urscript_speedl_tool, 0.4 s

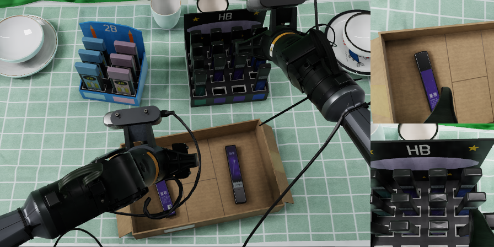R 150 660 458, -7 75 66, 99 0 11, 22. L -46 676 224, 19 90 40, 98 -22 2, 61. Camera 851, -1 92 39, 100 1 0

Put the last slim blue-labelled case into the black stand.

speedl(in_tool([-0.017, 0.000, 0.020, 0.00, 0.00, 0.00]), a=5) # right
rq_move(255) # right
speedl(in_tool([0.000, 0.001, -0.001, 0.00, 0.00, 0.00]), a=5) # left
rq_move(98) # left
